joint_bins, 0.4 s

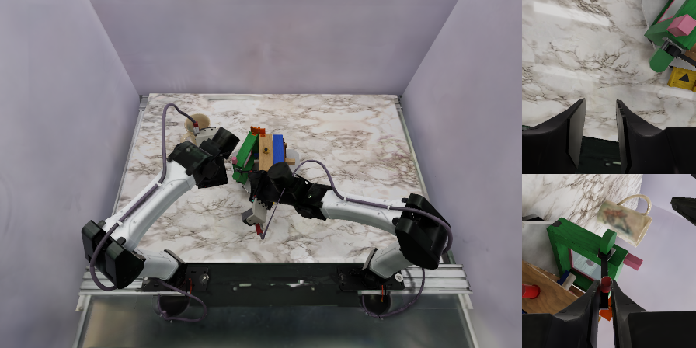R joints 56 88 54 2 -4 -105, 273 68 166, 41 74 -53, 7 56 83, 12. L joints -36 78 77 -68 -22 -44, 247 181 195, 50 11 -86, 21 -98 -1, 31. Camera -162 46 951, 50 -1 -87, -1 -100 1

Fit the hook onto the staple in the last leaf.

132 136 135 124 135 128 32 128 128 128 128 128 128 95
